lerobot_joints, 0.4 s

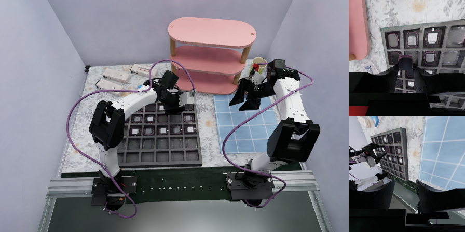R joints -12 88 80 -71 -40 1, 282 -251 211, 29 59 -75, -5 -78 -63, 63. L joints -37 110 87 -42 19 54, 340 16 100, 12 -51 -85, -99 3 -16, 40. Camera -197 9 938, 51 1 -86, -2 -100 -3
{"right_j1.pos": -11.9, "right_j2.pos": 87.6, "right_j3.pos": 80.0, "right_j4.pos": -70.9, "right_j5.pos": -39.9, "right_j6.pos": 0.8, "right_grip.pos": 69, "left_j1.pos": -36.5, "left_j2.pos": 110.3, "left_j3.pos": 87.2, "left_j4.pos": -42.0, "left_j5.pos": 19.5, "left_j6.pos": 53.8, "left_grip.pos": 44}

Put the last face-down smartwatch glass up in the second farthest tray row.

{"right_j1.pos": -11.7, "right_j2.pos": 87.7, "right_j3.pos": 81.1, "right_j4.pos": -71.9, "right_j5.pos": -39.2, "right_j6.pos": -0.8, "right_grip.pos": 70, "left_j1.pos": -38.3, "left_j2.pos": 118.5, "left_j3.pos": 97.5, "left_j4.pos": -54.3, "left_j5.pos": 16.0, "left_j6.pos": 50.5, "left_grip.pos": 31}
